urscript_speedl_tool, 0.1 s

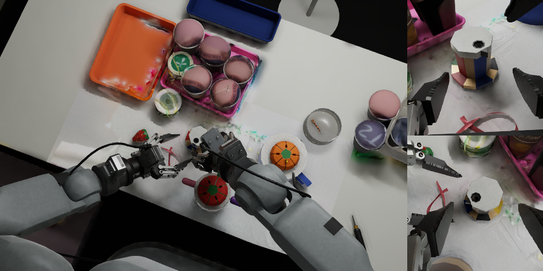R 5 1209 229, -33 83 45, 82 1 57, 70. L -50 1270 226, 75 53 40, 47 -1 -88, 67. Camera 1317, 0 98 20, 100 0 0

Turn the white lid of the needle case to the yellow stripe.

speedl(in_tool([-0.002, -0.002, 0.011, 0.00, 0.00, 0.00]), a=5) # right
rq_move(78) # right
speedl(in_tool([0.000, 0.000, 0.000, 0.00, 0.00, 0.00]), a=5) # left
rq_move(83) # left
